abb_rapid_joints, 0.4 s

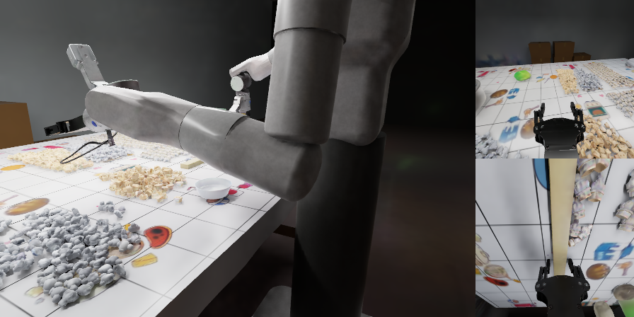R joints 72 48 -104 -47 1 2 61, 457 -520 21, -1 -18 -98, 100 -2 -1, 49. L joints -1 12 0 -101 -11 27 -5, 571 219 166, 95 -16 -25, -16 -99 2, 70. Camera -96 645 278, 44 -86 -26, -89 -46 0
T_ROB_R: MoveAbsJ [71.7,47.5,-103.9,-46.6,1.1,2.0,61.2], vmax, fine, tool0;
T_ROB_R: g_MoveTo 48.9;
T_ROB_L: MoveAbsJ [-1.1,11.5,0.1,-100.9,-11.4,27.0,-5.3], vmax, fine, tool0;
T_ROB_L: g_MoveTo 70.0;

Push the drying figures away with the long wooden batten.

T_ROB_R: MoveAbsJ [79.1,54.4,-103.7,-57.2,-0.8,5.2,67.4], vmax, fine, tool0;
T_ROB_R: g_MoveTo 49.9;
